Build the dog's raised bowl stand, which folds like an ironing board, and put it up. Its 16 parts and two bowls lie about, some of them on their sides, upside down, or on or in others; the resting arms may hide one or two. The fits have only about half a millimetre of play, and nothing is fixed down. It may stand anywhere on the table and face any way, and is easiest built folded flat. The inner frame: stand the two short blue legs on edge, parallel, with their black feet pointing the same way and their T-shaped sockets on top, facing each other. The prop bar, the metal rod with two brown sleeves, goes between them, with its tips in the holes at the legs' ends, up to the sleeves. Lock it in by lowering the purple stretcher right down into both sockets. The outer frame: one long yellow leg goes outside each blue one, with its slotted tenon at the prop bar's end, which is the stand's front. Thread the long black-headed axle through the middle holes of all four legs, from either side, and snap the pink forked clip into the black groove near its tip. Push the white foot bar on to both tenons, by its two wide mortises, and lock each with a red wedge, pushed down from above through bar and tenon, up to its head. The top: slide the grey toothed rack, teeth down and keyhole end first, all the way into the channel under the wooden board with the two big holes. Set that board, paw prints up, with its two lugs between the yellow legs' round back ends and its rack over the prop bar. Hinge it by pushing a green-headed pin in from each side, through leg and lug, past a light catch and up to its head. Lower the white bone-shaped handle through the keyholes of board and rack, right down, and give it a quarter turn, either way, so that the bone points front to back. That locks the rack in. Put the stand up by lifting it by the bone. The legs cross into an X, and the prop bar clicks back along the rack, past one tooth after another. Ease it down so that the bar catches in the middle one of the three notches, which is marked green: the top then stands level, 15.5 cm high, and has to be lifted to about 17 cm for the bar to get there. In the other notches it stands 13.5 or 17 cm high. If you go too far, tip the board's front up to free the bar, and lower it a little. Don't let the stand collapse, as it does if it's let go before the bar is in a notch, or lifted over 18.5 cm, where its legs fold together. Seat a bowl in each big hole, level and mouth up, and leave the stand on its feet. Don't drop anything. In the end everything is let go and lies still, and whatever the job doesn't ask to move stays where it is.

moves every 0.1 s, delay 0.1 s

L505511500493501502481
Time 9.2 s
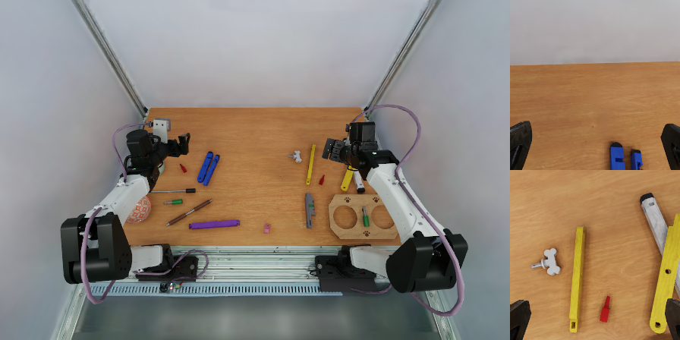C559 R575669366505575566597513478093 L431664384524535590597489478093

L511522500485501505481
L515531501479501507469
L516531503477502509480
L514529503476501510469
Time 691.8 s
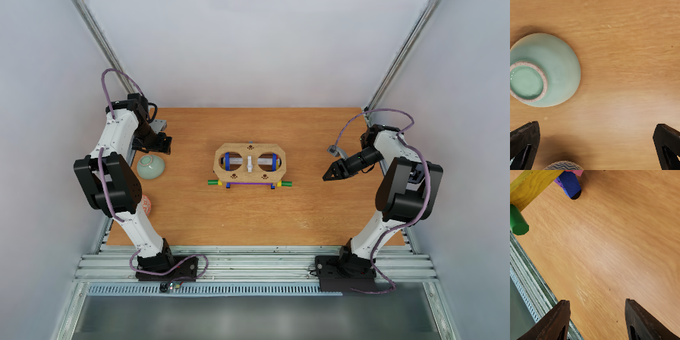C559 R565687347434575491565562543039 L407683375498599510599504488082

L468507508494505498500
L472508505495504497500
L476508502494504497500
L482505500495504497500
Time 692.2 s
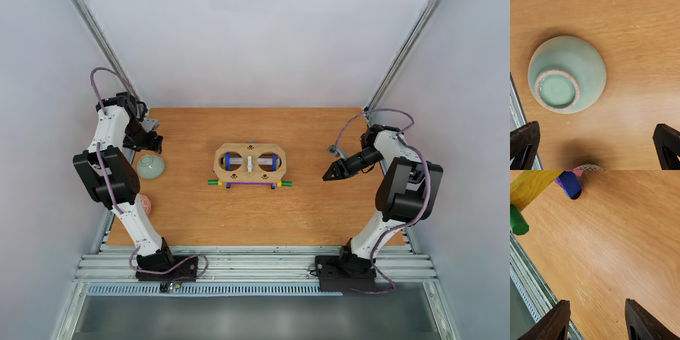C559 R565687347434575491565562543039 L397686378498600506599503485082

L483503503496504498500
L484504501496503498500
L486504500496502498500
L489504499496501498500
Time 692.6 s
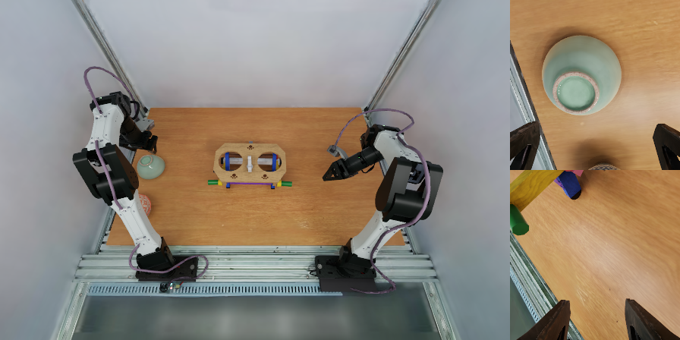C559 R565687347434575491565562543039 L393687379498600505598503483082

L490504499496501498500
L490503499496501498500
L490503499497501498500
L490504499497500498500
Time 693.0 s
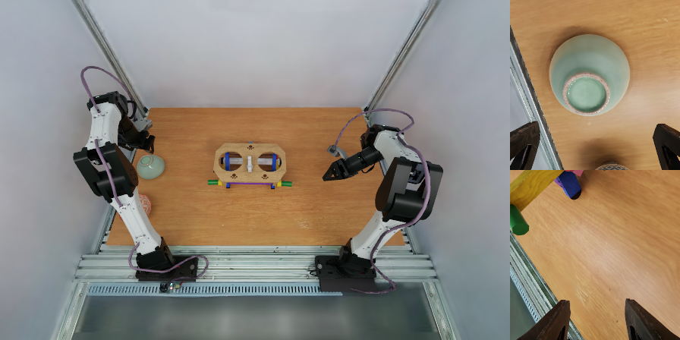C559 R565687347434575491565562543039 L390687380498600502598502481082

L493503497497500498500
L495502498
L498502498
L499501498
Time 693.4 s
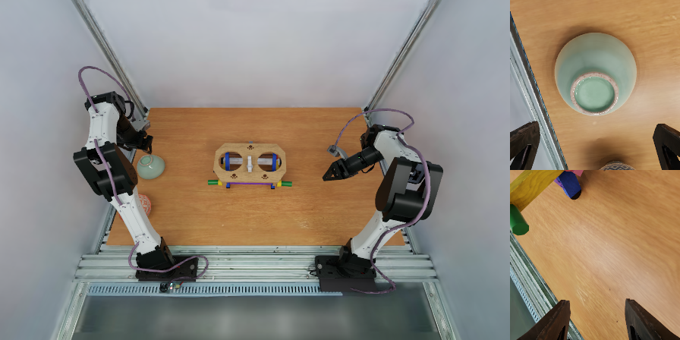C559 R565687347434575491565562543039 L388688380498600501598502481082

L499502498
L499501498
L499502499
hold
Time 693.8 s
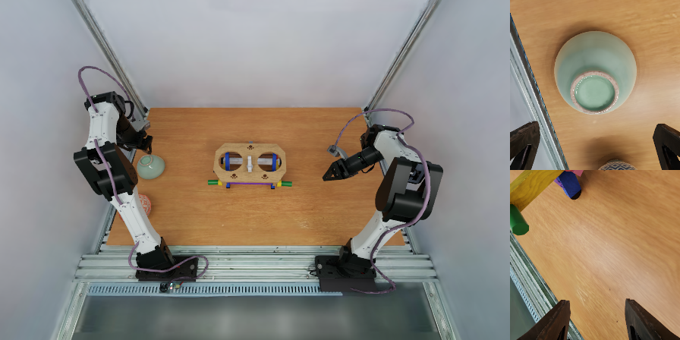C559 R565687347434575491565562543039 L387688380499600500598501481082

hold
hold
hold
hold
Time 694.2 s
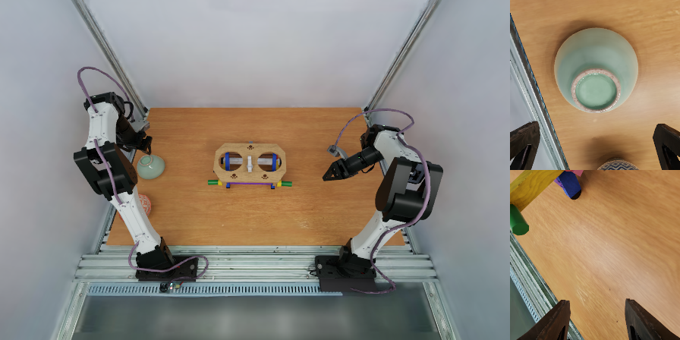C559 R565687347434575491565562543039 L387688380499600499598500481082

hold
L501511501
L500520502
L500524501
L500525502
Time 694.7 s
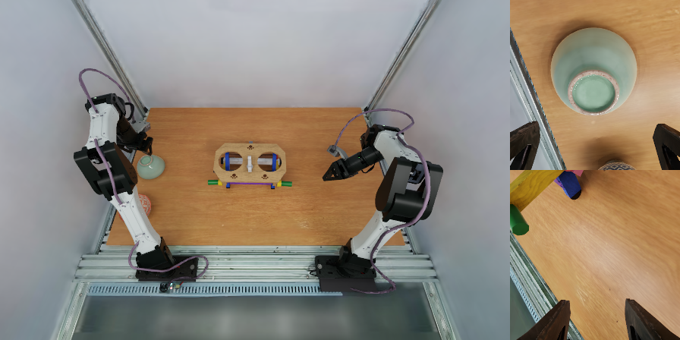C559 R565687347434575491565562543039 L388691379500600498598499481082

L499521503
L499519504
L499516503
L499514502
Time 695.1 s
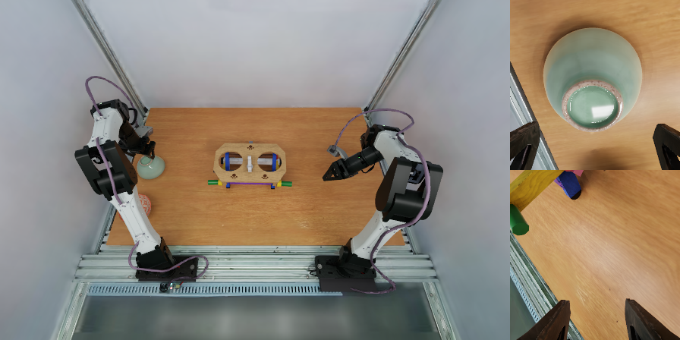C559 R565687347434575491565562543039 L387696379501600498598499481082

L500514501
L500515500
L500514500
L500514500
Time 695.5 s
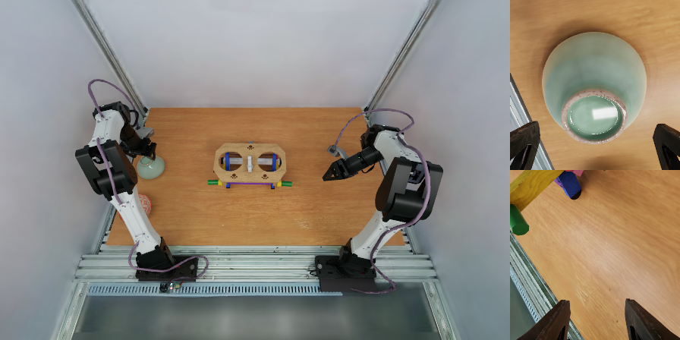C559 R565687347434575491565562543039 L387699380500600499598500481082

L501512499
L501510499
L501508499
L501507498
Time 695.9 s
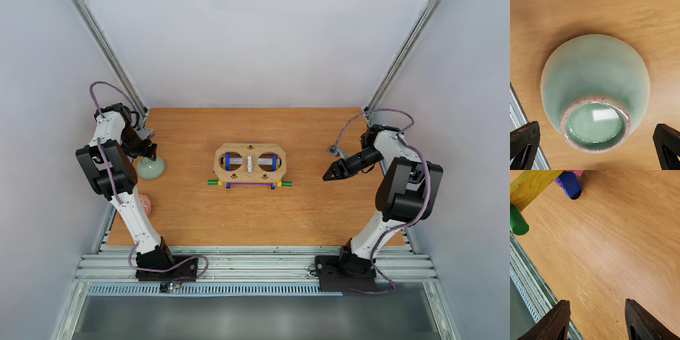C559 R565687347434575491565562543039 L387701380500600499598500481082

L501507498
L501507497
L501504498
hold
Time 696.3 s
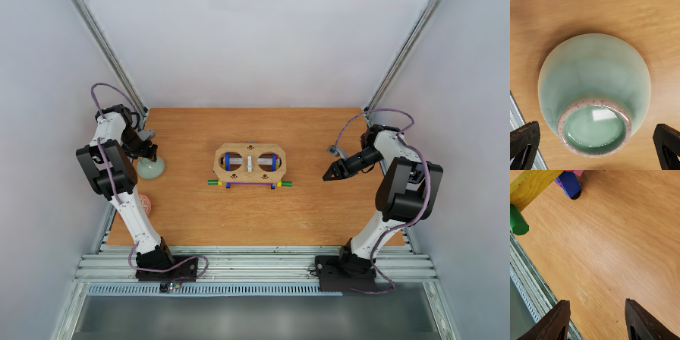C559 R565687347434575491565562543039 L387703380500600498598499481082

hold
hold
hold
hold
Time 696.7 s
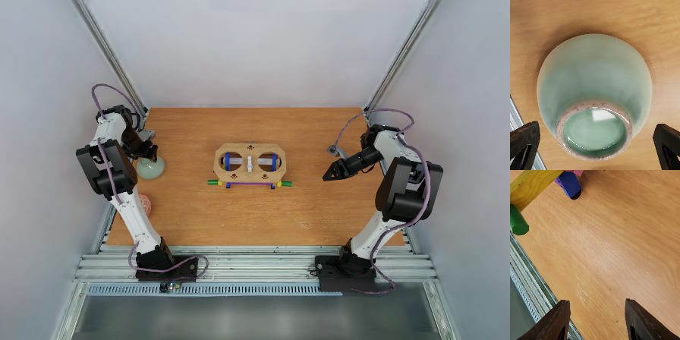C559 R565687347434575491565562543039 L387703380500600499598500481082

L500500499500500500492
L500501499500500500492
L500502498500500500487
L500501499501500500492
L499500500501500500495
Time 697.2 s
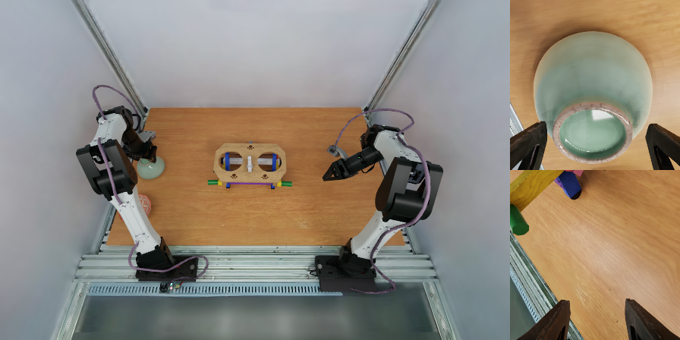C559 R565687347434575491565562543039 L387704379501600498598499481069

L499497501
L499496501
L499496501
L499496501
L499496501
L499496500
L499496501
L499496501
L500496501
L500496501
L500496501
L500496501
L500496501
L500496501
L500496501
L500497501
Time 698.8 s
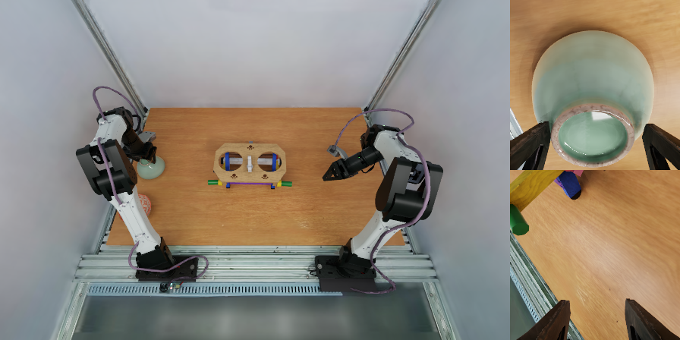C559 R565687347434575491565562543039 L387704379501600499598499481067

L500498501
hold
hold
hold
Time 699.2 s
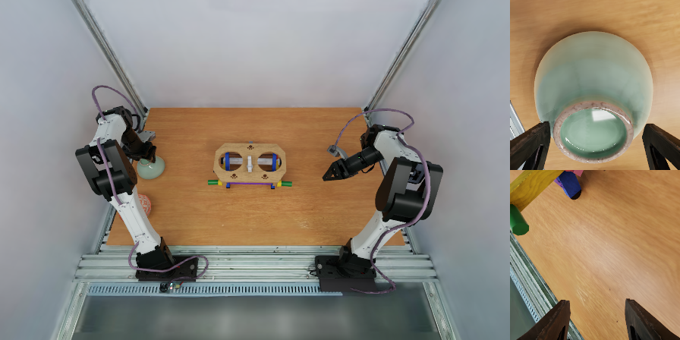C559 R565687347434575491565562543039 L387704379500600499598499481067

L500500500500500500460
L500500500500500500460
L500500500500500500460
L500501501500500500460
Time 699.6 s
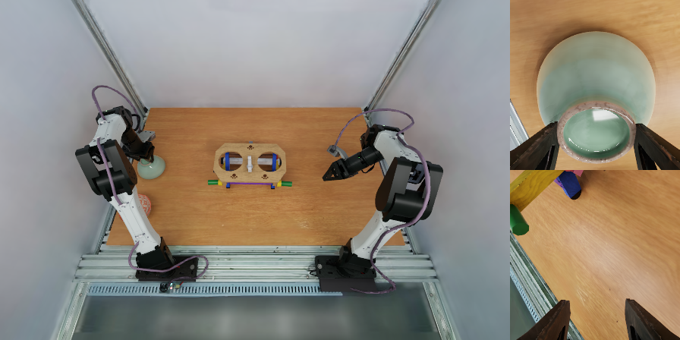C559 R565687347434575491565562543039 L387704379500600499598500481052

L500501501500500500460
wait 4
R487492500505498504500 L500490500
R473485501510495509500 L500480500
R472484501510495509500 L500478501
R463476501516493512500 L504469502502499500490
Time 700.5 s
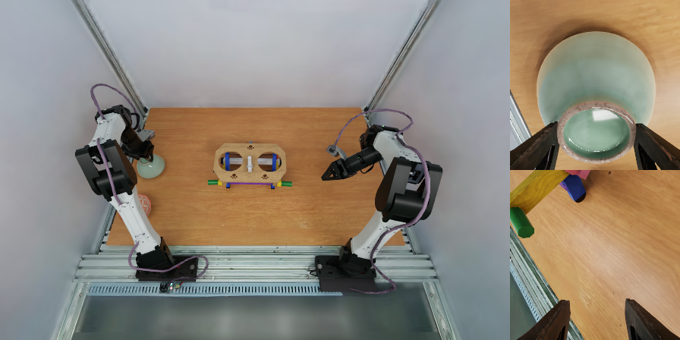C559 R563686347432573492563564544039 L387701380500600500598500481052

R458470503520493514500 L510464501502498499490
R453468503523492517500 L516466508506494496490
R451466505524492518500 L518468516511490494490
R461472506521494515500 L519477516512489494490
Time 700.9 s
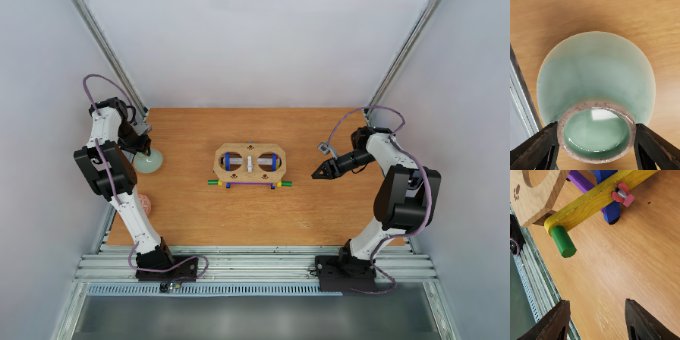C559 R551680346424565496552564556039 L387694382501600504599500483052

R462473507520494515500 L522480520514488493490
R461471507520494516500 L525481523516486492490
R464474506518495514500 L523485522514488492490
R462471505519494515500 L526486524515487490490
